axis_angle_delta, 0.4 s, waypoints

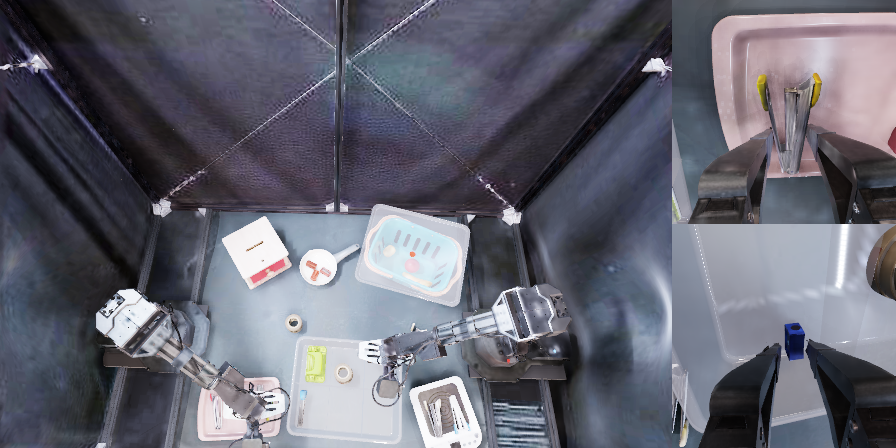R -40 -121 25, 1 20 -98, 5 98 20, 19. L -173 196 29, 2 3 -100, -12 99 3, 27. Camera -222 1 1250, 44 0 -90, 2 -100 1

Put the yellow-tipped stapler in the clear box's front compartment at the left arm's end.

right position: 0.1 -1.1 6.7; rotation: 0.58 -0.05 -0.81 0.5; gripper: 1.8
left position: -0.6 -5.2 6.7; rotation: -0.86 0.51 0.02 1.7; gripper: 0.0
